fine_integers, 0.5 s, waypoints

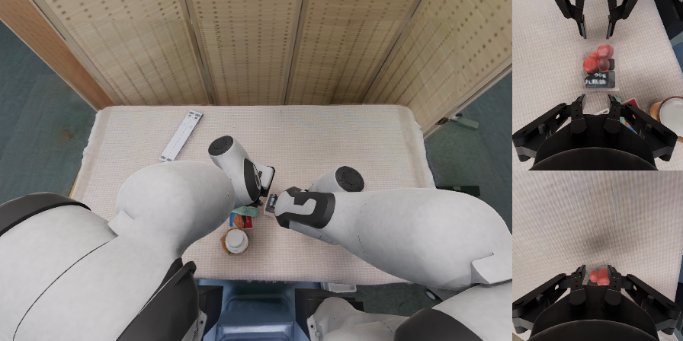R 346 -158 61, 4 15 -99, -96 28 0, 45. L 389 -8 65, -9 -31 -95, -96 28 0, 45. Camera 132 -14 878, 40 3 -92, 3 -100 -2
34593,-15789,6084,-18030,24126,1432,4501,38920,-822,6459,17152,-22945,2816,4493

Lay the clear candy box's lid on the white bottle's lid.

34475,-15785,6226,-18019,24124,1451,4505,38717,-720,6649,17163,-22920,2841,4493
